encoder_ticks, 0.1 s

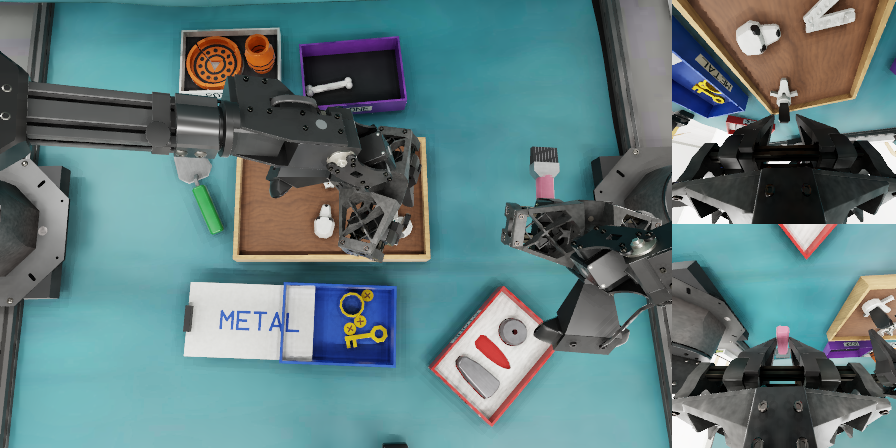R joints 23 -14 51 -23 68 -49, -4 -267 100, 42 -4 -91, 9 100 0, 18. L joints 4 30 -6 -15 45 -148, 1 -86 80, -15 -39 -91, 94 -34 -1, 36. Camera -128 -3 673, 20 0 -98, -2 -100 0
2313,1887,2624,1782,2819,1488,18,2089,2385,1983,1882,2559,368,36

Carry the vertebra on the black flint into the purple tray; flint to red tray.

2313,1887,2624,1782,2819,1488,0,2085,2395,1982,1877,2546,379,36
